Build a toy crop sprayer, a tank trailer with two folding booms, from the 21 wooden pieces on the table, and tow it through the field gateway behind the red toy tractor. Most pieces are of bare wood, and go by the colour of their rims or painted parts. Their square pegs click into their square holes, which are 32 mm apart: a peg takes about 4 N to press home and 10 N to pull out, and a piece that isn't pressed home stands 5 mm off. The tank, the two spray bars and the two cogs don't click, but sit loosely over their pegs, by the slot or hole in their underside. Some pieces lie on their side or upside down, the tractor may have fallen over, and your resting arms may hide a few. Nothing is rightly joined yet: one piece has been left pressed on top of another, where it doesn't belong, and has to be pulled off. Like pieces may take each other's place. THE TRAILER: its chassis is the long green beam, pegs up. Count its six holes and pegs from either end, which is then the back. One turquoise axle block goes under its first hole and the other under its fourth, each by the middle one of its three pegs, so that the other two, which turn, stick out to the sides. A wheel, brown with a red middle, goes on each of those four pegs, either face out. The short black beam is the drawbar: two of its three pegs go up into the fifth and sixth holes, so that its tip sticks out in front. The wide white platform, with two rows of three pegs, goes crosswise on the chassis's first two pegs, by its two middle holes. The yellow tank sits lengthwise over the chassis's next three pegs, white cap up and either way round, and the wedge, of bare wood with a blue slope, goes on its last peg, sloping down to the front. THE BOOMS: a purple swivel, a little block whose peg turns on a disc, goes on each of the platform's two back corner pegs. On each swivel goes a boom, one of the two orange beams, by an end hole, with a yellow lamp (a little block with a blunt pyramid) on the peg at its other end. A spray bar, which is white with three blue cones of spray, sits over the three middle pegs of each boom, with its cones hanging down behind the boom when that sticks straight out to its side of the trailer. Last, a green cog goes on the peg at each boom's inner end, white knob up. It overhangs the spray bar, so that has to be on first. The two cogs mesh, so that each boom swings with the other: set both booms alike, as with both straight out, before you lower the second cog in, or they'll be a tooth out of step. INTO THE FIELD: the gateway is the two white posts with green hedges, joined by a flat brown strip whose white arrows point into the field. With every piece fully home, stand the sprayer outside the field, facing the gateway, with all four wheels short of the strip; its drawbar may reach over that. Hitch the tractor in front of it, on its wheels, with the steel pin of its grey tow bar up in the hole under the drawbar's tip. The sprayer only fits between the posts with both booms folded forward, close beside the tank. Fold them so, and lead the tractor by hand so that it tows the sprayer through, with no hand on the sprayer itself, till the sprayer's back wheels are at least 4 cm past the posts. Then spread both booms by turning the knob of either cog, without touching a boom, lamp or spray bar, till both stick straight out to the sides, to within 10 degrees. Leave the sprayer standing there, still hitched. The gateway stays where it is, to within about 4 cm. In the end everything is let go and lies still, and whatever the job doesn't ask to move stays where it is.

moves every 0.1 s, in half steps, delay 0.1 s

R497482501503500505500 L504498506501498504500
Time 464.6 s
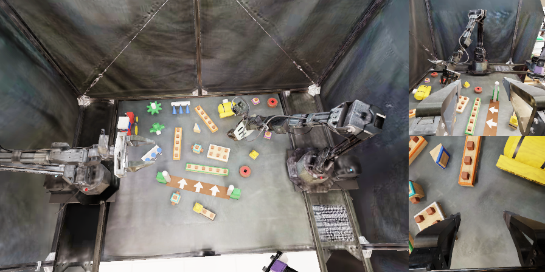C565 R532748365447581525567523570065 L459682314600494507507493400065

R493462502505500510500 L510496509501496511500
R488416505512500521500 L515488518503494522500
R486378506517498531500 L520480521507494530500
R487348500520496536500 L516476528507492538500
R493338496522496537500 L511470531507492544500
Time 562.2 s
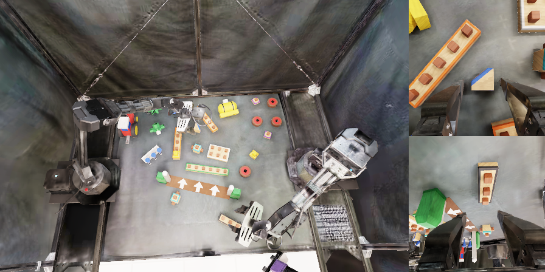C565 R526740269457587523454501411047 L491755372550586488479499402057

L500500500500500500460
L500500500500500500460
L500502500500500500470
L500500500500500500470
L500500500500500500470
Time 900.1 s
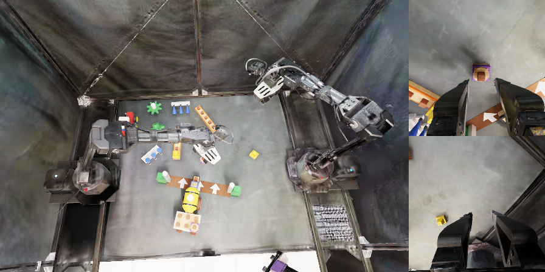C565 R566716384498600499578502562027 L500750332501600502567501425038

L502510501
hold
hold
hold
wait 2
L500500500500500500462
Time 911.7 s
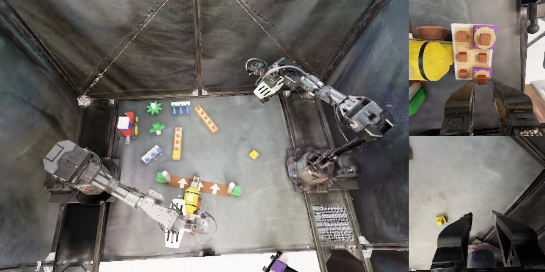C565 R566716384498600499578502562027 L475733261502600500492500400021

hold
hold
hold
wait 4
R492506487500498500529 L500502500500500500508
R481514473500494500529 L500502500500500500508
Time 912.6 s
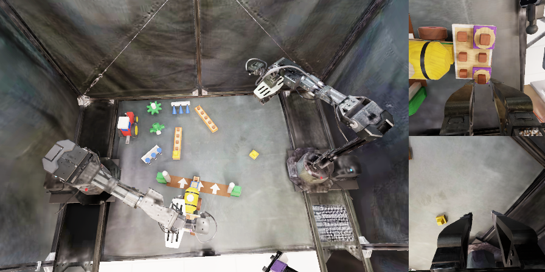C565 R566717384498600499578502562033 L475732261502600500492500400022

R467532445502492501517 L500500500500500500505
R454546420502488501500
R453558392500486500500 L498490499
R457566381500484500500 L500480500
R470570371500484500500 L500462500
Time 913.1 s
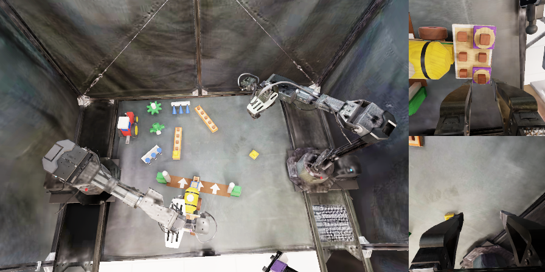C565 R559725370499600499574501567056 L475732261502600500492500400028

R482572368500484500500 L501448498
R497566379500484500500 L500452500
R507562389500486500500 L500460500
R513548416500490500500 L498478499
R514536437500490500500 L498490499
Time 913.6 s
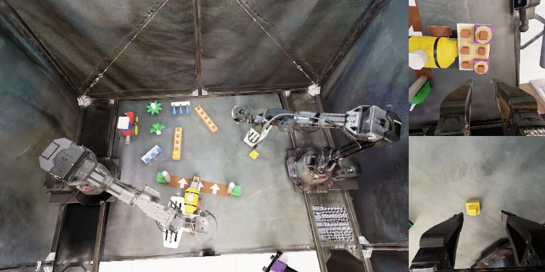C565 R556739344498600499567501574056 L475723261502600500492500400028

R510520468
R507510483
R506504494
R506504496
R506506494
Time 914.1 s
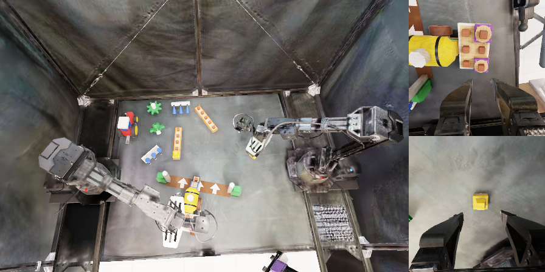C565 R558742339498600500565502576056 L475722261502600500492500400028

R504504495
R503504497
R503502497
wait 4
R500516500
R500530500
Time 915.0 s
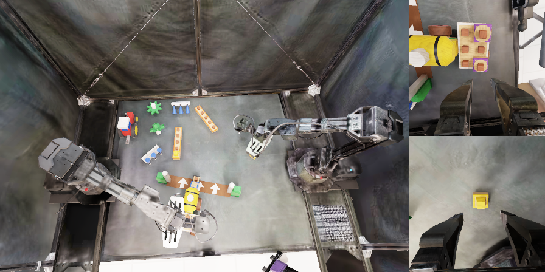C565 R558743338498600500565501576056 L475722261502600500492500400028

R500554500
R500570500
R500564500
R500550500
R500528500
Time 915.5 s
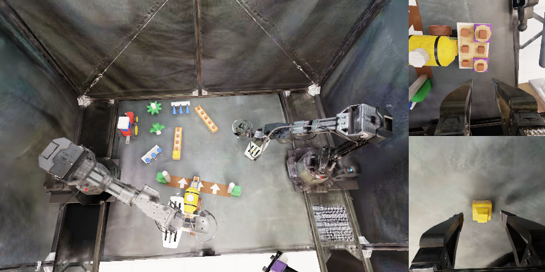C565 R558754338498600500565502576056 L475722261502600500492500400028

R502514501
R503506499
R503504499
hold
hold
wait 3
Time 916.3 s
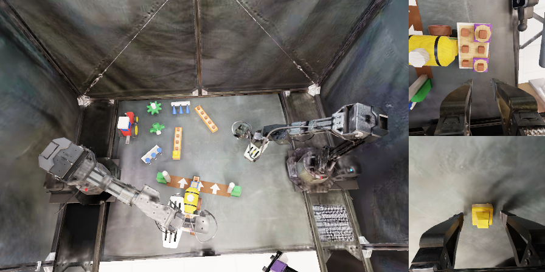C565 R558756338498600500565501576056 L475722261502600500492500400028

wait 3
R500500500500500500460
R499500502500502500460
R499500502500502500460
R499500502500500500470
R500500500500500500470
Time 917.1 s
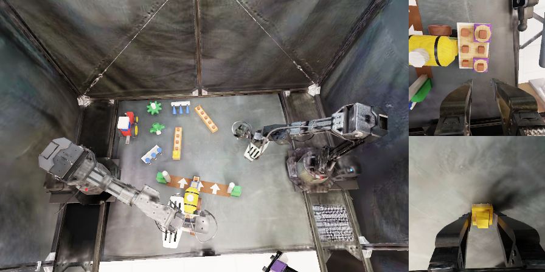C565 R558756338499600500565501576031 L475722261502600500492500400028

R499500502500500500470
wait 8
R500484500
R500470500
R472450514499504502490
R445440528501508504490
R407442552501512503490
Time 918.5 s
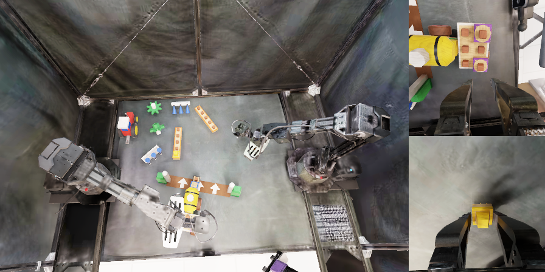C565 R557752339500600499566501575031 L475722261502600500492500400028

R383448569501516503490
R369454586501518503490
R367458593503520503490
R374466598503520503490
R379470602503520503490
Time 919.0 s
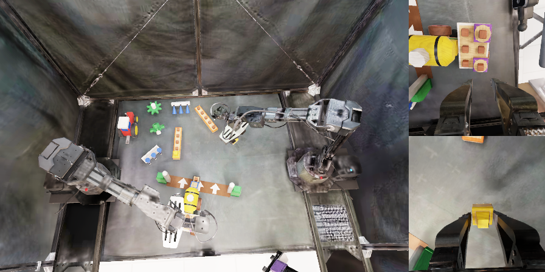C565 R532744354501600499574500568031 L475722261502600500492500400028

R395476596501520504490
R410480591501520504490
R439488564503514505490
R464496541503508505490
R481502519503504505490
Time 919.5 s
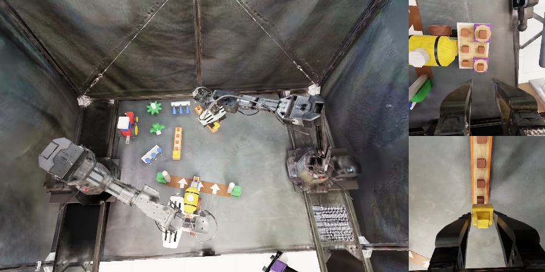C565 R513745370501600498581500559031 L475722261502600500492500400028

R491504510503504505490
R494494506504502506490
R496488505503502505490
R501486504
R497482503
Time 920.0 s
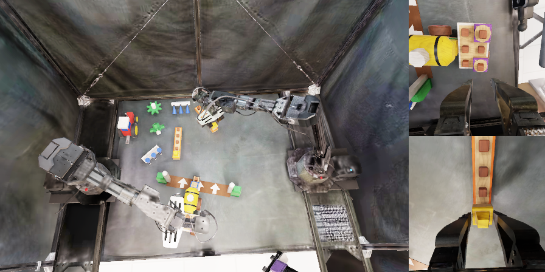C565 R511748371500600499581500558031 L475722261502600500492500400028

R498484506
R499482504
R499484504
R499484502
R499486504
R499490502
R500494500
R500496500
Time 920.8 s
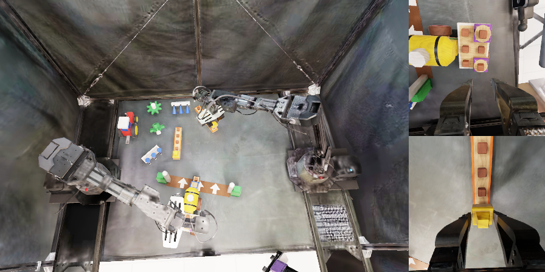C565 R511746372499600500582501558031 L475722261502600500492500400028

hold
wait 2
R501506498
R504516495
R501512496502500501490
R501510496
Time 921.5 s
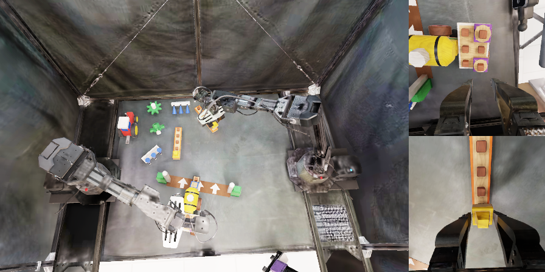C565 R512747372499600500582501557031 L475722261502600500492500400028

R499510497
R497508497
R497506497
R501506498
R501506498
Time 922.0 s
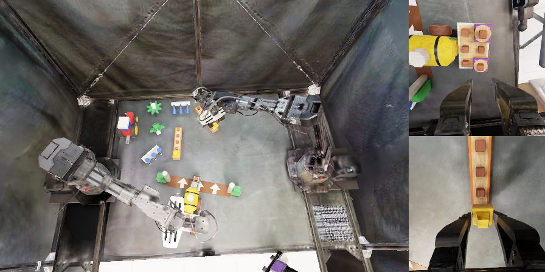C565 R512749372499600500582501557031 L475722261502600500492500400028

R497504497
R498506499
R499506497
R499504497
R499506497
R499506496
R499508497
R498508499
R499508497
R499508496
R499510497
R499512497
